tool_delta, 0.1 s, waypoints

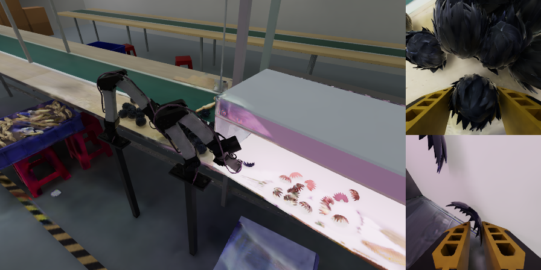R 131 808 859, 30 79 53, -56 60 -57, 17. L -200 807 1091, 31 85 43, 64 15 -75, 64. Camera 825, 0 60 80, 100 0 0

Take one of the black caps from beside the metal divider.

R510500501500505499494 L500501499501500500493
